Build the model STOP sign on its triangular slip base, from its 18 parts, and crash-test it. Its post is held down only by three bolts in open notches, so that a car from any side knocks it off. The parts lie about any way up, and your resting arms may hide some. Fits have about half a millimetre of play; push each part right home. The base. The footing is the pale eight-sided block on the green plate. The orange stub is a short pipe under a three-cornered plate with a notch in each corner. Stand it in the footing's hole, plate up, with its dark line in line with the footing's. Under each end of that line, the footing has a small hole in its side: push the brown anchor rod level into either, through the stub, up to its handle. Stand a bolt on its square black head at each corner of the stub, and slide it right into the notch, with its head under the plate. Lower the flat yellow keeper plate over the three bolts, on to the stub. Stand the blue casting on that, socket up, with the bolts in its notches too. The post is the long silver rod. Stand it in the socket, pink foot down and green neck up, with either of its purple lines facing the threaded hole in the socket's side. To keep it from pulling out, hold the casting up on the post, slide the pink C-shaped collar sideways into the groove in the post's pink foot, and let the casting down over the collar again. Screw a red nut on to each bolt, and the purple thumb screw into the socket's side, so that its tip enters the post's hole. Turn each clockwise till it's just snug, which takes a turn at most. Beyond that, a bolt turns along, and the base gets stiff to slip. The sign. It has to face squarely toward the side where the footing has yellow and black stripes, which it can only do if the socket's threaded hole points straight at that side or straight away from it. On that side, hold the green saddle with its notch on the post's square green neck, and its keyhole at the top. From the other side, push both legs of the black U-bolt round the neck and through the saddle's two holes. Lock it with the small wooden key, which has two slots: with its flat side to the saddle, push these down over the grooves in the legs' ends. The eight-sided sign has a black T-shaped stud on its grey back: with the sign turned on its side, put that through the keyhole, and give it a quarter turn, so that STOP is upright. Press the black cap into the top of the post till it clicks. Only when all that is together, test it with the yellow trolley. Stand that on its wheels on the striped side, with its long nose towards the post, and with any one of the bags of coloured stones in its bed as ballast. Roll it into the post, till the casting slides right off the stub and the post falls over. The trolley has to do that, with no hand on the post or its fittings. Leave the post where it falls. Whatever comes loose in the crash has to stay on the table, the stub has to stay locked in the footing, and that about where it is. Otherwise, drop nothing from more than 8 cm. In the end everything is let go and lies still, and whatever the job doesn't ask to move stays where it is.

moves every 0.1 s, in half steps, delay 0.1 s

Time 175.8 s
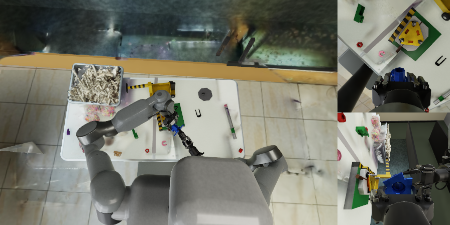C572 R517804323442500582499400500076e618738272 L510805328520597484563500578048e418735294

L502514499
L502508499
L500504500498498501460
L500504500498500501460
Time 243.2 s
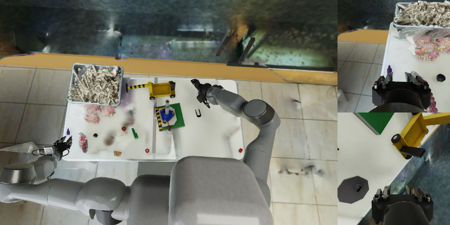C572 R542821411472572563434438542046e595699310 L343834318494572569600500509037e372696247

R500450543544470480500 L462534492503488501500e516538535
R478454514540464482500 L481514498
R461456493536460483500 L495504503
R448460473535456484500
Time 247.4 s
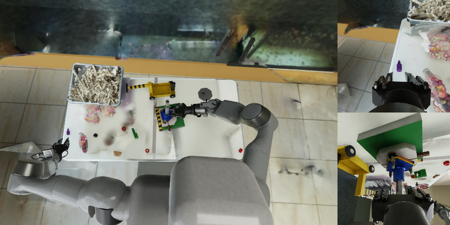C572 R500819353414550510489500401039e596705308 L336840317488571569598499518037e374703252

R498498501499502503461
R502502499500500500472
R502502499500500500479
R502502499500500500479
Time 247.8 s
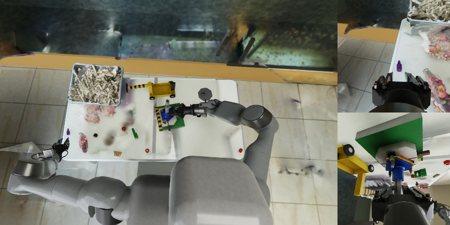C572 R499819353413549510489500401022e597707307 L336840317488571569598499518037e374703252

R502502499500500500479
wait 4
R500500500500508500490
R500500500500516500490
R500500496498518501490
R502500495498516501490e534506483
R500500496499510498490e526508484
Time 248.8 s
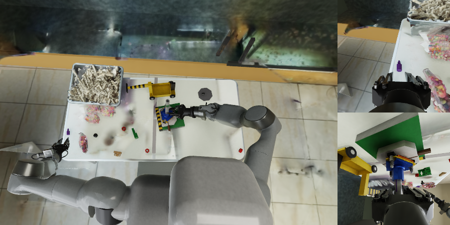C572 R498819354415549519479501402022e600706306 L336840317488571569598499518037e374703252

R500500496
R499500494
R499500494
R500500496
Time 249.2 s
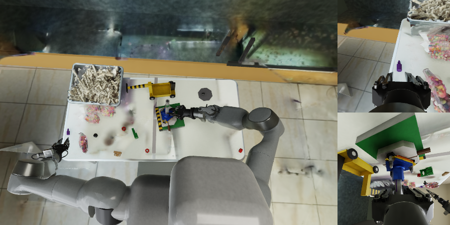C572 R499819354416549522475501403022e603707304 L336840317488571569598499518037e374704252

R498500496
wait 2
L497506508
L497512515
L498514519
L498512514
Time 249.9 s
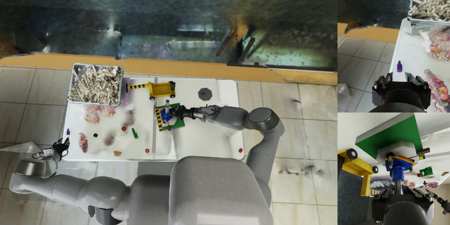C572 R499819353416549522475501403022e603707304 L336842318488571569598499518037e374705253

L497508513
L499508512
L500508513
L499510512
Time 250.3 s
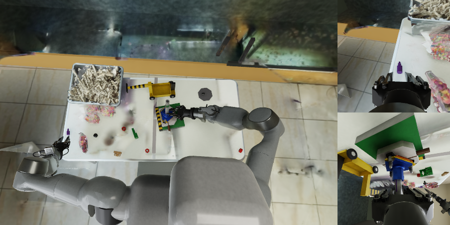C572 R499819353416549522475500403022e603707304 L335844320488571569598499518037e375708254

L498506510
L500502504
hold
hold
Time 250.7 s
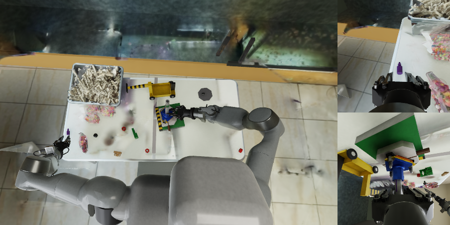C572 R499819353416549522475500403022e603707304 L335845322488571569598499518037e376709255

hold
L501508511
L499514516
L500516518
L497510511
L496508509
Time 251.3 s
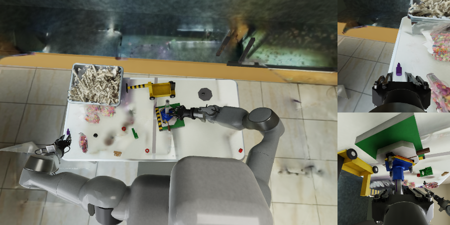C572 R499819353416549522475500403022e603707304 L335847324488571569598499518037e378712257

L498510510
L499510512
L498510510
L497508508
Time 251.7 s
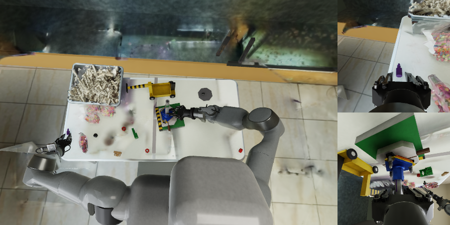C572 R499819353416549522475500403022e603707304 L335849326488571569598499518037e379715258

L498506505501500502463
L499502503501500502463
L500502500500500500475
L500500500500500500483
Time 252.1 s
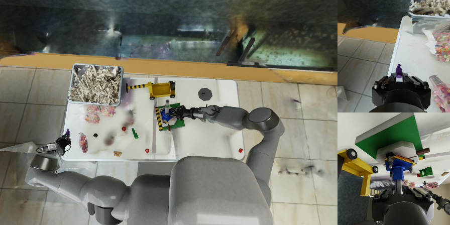C572 R499819353416549522475500403022e603707304 L335850327488571569598500518018e379716258

L501500502500500500483
L501500502500500500483
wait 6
L504468500499502498490
L509436500499504498490
L527426504499514494490
L561440509494526488490
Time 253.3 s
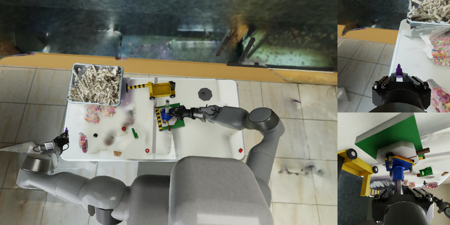C572 R499819353416549522475500403022e603707304 L336842327491572569599499514018e376708256

L577446514493532486490
L574444516495532487490
L573456514494528488490
L569464516494524489490
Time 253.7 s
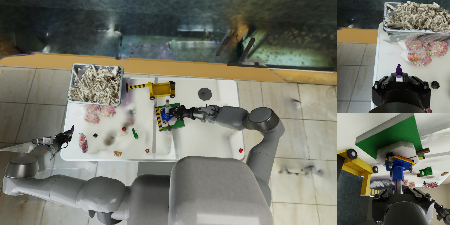C572 R499819353416549522475500403022e603707304 L351832329513576564599490492018e373697252

L560470516498518492490
L559476514496516493490
L567480513496516493490
L573478519498516492490
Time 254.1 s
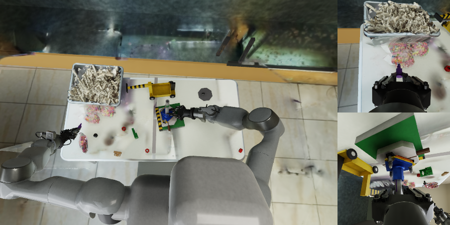C572 R499819353416549522475500403022e603707304 L364827331525577558596485478018e372693250

L573482514496516493490
L572484517499516494490
L574484516499514494490
L552490509497510495490
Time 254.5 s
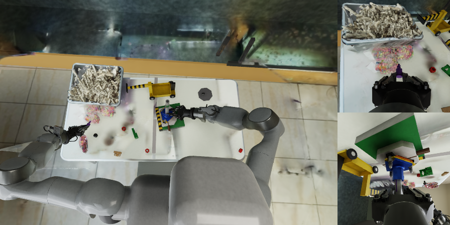C572 R499819353416549522475500403022e603707304 L378824334535577553593480468018e371692249

L552488514497510495490
L560490512497512495490
L579486518499516494490
L555490510500510496490
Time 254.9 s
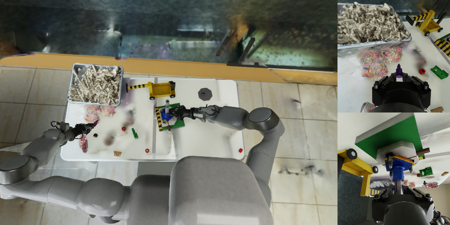C572 R499819353416549522475500403022e603707304 L390822336542577548589476461018e372692250

L553490511497510495490
L559492510495512496490
L577488519499516494490
L554492513499510494490
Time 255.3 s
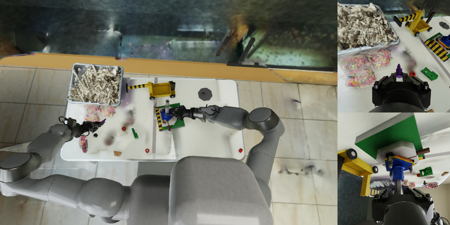C572 R499819353416549522475500403022e603707304 L402821338548577543584473454018e372693253

L552494509497510495490
L559492510497512495490
L576490517497516495490e510500537
L551492512498510496490e508498529
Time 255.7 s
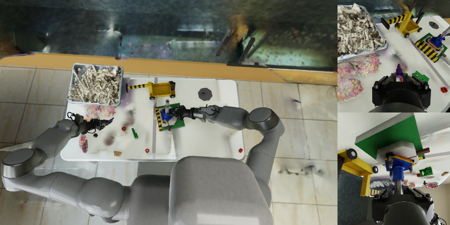C572 R499819353416549522475500403022e603707304 L414820340554576537579469448018e373694257

L552494509497510495490
L559498505495512496490
L574496513497516495490
L550494510499510494490
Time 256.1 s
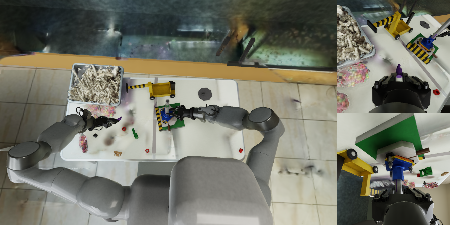C572 R499819353416549522475500403022e603707304 L426819342559575530573465442018e375695263

L548496509497510495490
L556498512495512496490
L575494515497516495490
L549494513498510496490
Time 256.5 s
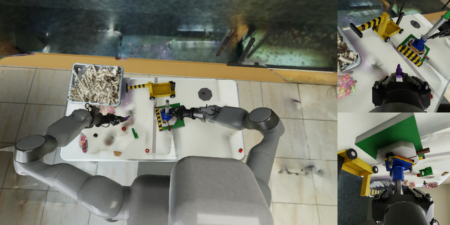C572 R499819353416549522475500403022e603707304 L438818344565573523566461436018e378697270

L546498510498510496490
L556502512497514495490
L573500514496516493490
L568508514495518494490
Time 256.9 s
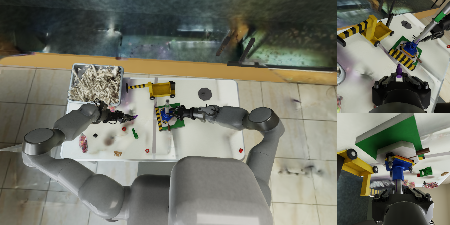C572 R499819353416549522475500403022e603707304 L451818346569571515558457431018e383699278

L567514513494522492490
L554514513496520493490
L548522514496520493490
L551530512494526492490e578540568
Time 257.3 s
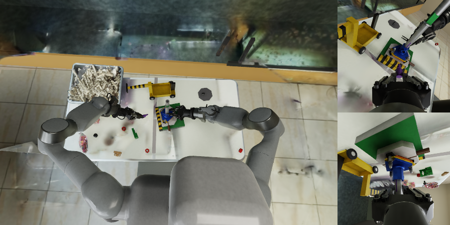C572 R499819353416549522475500403022e603707304 L465820348574567501545451425018e392705289

L542526512495520494490e570536556
L532526515495516496490
L528528510495518494490
L539526509495518494490
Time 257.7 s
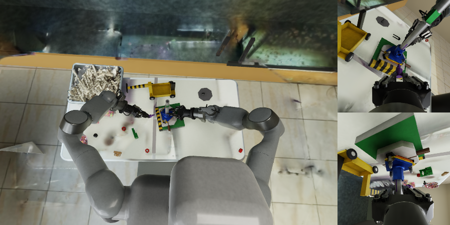C572 R499819353416549522475500403022e603707304 L475824349577562486529446421018e406712299

L520520512499510498490
L511512512
L514506509500502500490
L521504505
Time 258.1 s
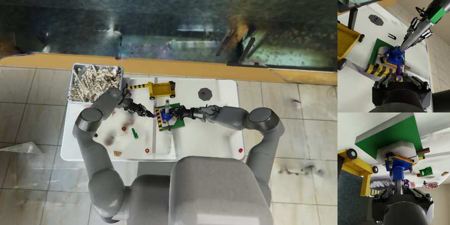C572 R499819353416549522475500403022e603707304 L480827351577560479522444420018e416718304

L518504504
L511502503
L511502503499500498490
L513502504e519508506
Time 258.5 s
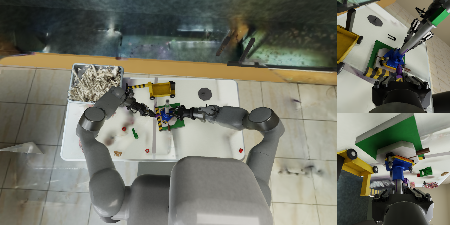C572 R499819353416549522475500403022e603707304 L484827352577560478521444420018e419719305

L513502504
L505504502
hold
hold
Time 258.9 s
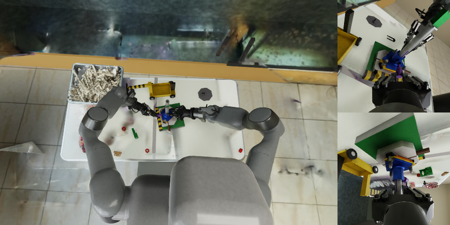C572 R499819353416549522475500403022e603707304 L486827352578559478520444420018e421720306

hold
hold
L502500499498502501490
L504502500
L507502501
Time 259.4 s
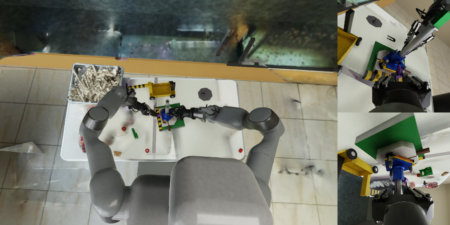C572 R499819353416549522475500403022e603707304 L486827353577559478520443420018e422720306

L504502500
L504500500
L507500501
L507500501
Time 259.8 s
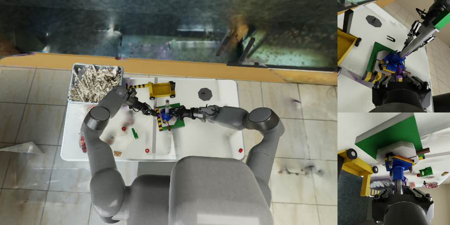C572 R499819353416549522475500403022e603707304 L487828353577559477520443420018e423721306

L510500502
L510500502
L510500502
L508500503
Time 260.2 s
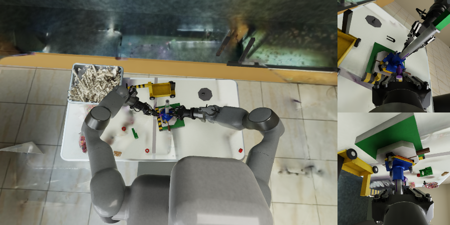C572 R499819353416549522475500403022e603707304 L488828353577559477520443420018e423721306

L500500500
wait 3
L503500501
L505500502
L510500502
L513500503
L500500500
hold
hold
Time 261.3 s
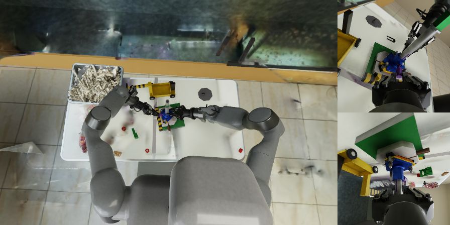C572 R499819353416549522475500403022e603707304 L488828353577559477520443420018e424721306

hold
L496500500
L490500498
L492500497
L489500497
L488500495
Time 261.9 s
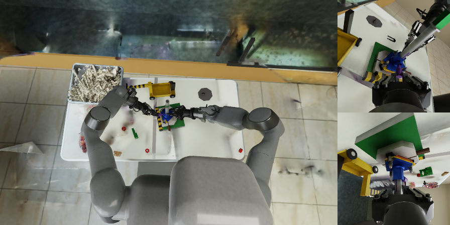C572 R499819353416549522475500403022e603707304 L487828353577559477520443420018e423721306

L489500497
L495500498
hold
hold
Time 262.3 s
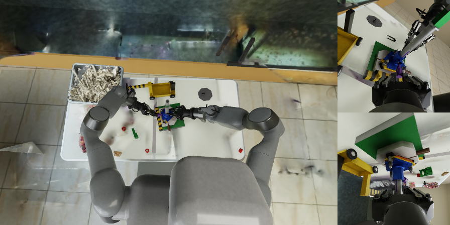C572 R499819353416549522475500403022e603707304 L486828353577559477520443420018e422721306

hold
L501500497
L504500495500498500490
L506500499
L505498502
L507496505
L509496504
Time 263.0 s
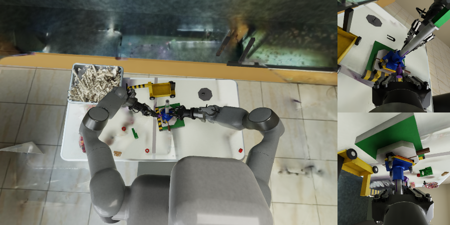C572 R499819353416549522475500403022e603707304 L487828352577559478521443420018e422720306

L510498506
L509498504
L509498504
L507498505
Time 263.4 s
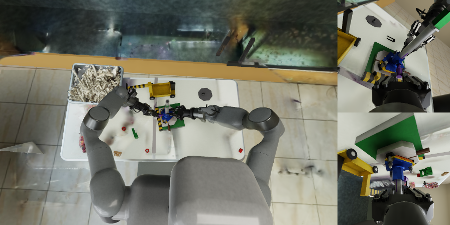C572 R499819353416549522475500403022e603707304 L488828352577559478521443420018e422720306

L509498504
L500500500
L500500500
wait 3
L505500502
L508500503
L513500503
L515500503
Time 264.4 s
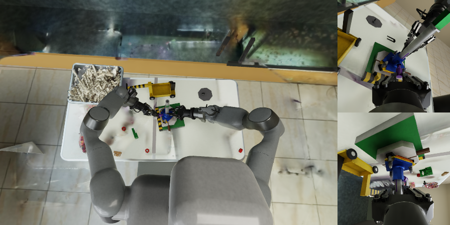C572 R499819353416549522475500403022e603707304 L488828352577559478521443420018e422720306

L500500500
L500500500
hold
hold
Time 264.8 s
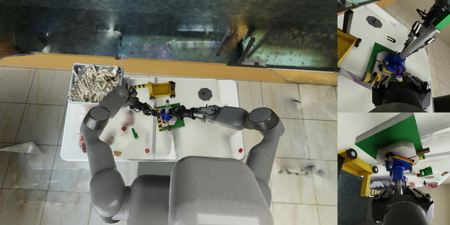C572 R499819353416549522475500403022e603707304 L488828353577559478521443420018e422720306

L495500498
L489500497
L485500497
L485500497
L491500496
L496500497
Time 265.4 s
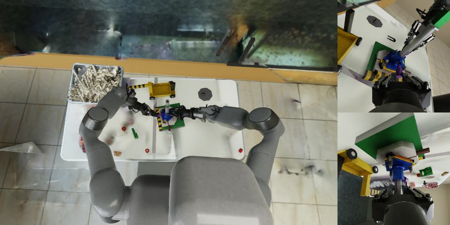C572 R499819353416549522475500403022e603707304 L486828352578559478521443420018e421720305

hold
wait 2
L503498501502498499490
L504498503504498498490
L506496503
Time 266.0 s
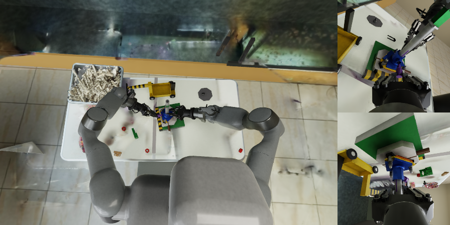C572 R499819353416549522475500403022e603707304 L486828352578559479521444420018e420720305

L509496504
L510496506
L510498506
L511498508
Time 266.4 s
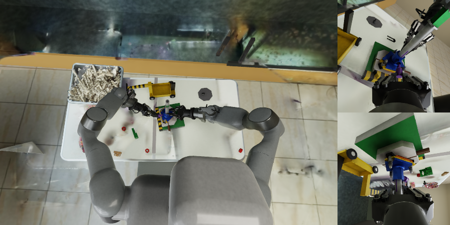C572 R499819353416549522475500403022e603707304 L487828352578559479521444420018e420720305

L508498507
L509498504
L509498504
L512498505
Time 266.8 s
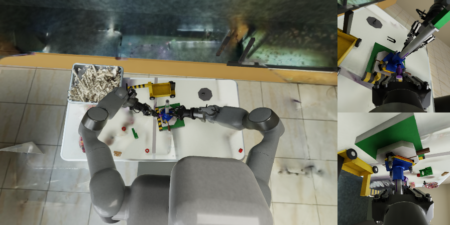C572 R499819353416549522475500403022e603707304 L488828352578559479521444420018e421720305

L513498507
L500500500
L500500500
hold
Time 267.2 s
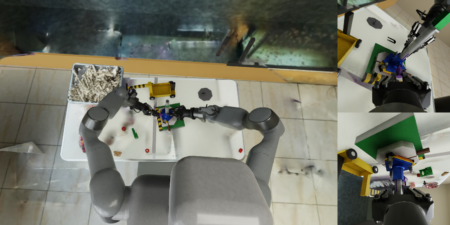C572 R499819353416549522475500403022e603707304 L489828353578559480521444420018e421720306

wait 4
L502498499
L502496499
L499496498
L501498502
L504498503
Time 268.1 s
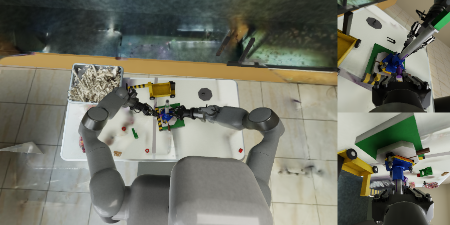C572 R499819353416549522475500403022e603707304 L489827352578559480521444420018e421720306

L505498502
L506498503
L508498503
L508498503
L506498503
L506498503
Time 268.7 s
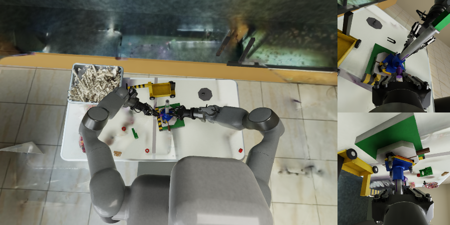C572 R499819353416549522475500403022e603707304 L489827353578559480521444420018e421720306

L500500500
L500500500
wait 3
L499502503499502503490
L499502503517502507490
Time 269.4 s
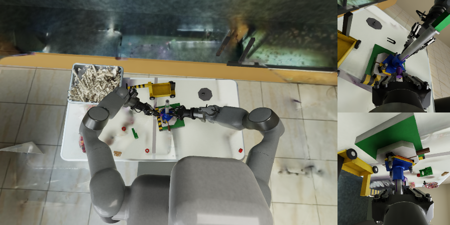C572 R499819353416549522475500403022e603707304 L490827353578559479521444420018e420719306

L499502503538500512490
L502500499545500513490
L502498499545500513490
L502500499544500511490
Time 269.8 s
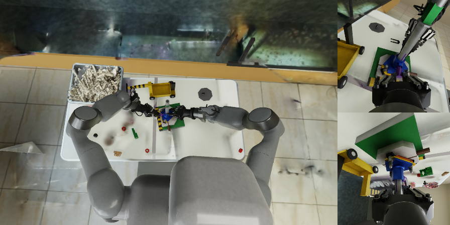C572 R499819353416549522475501403022e603707304 L490828353573568495524468408018e410711303

L501498497542500512490
L501498497543500514490
L499498498545500513490
L499498498544500511490
